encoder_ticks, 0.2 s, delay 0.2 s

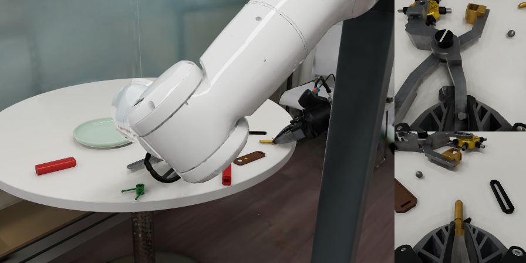R joints -45 -13 -39 -125 42 -24 -46, 230 -172 13, 74 36 -57, 44 -90 0, 15. L joints 68 -40 -38 -98 -20 20 -42, 355 64 15, 12 -69 -71, -98 -18 0, 12. Camera -180 770 465, 53 -75 -39, -82 -58 0
1535,1901,1600,625,2531,1778,1526,15,2825,1595,1615,929,1821,2279,1572,12

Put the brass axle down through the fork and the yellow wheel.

1572,1964,1609,567,2527,1868,1576,0,2825,1595,1615,929,1821,2279,1572,0
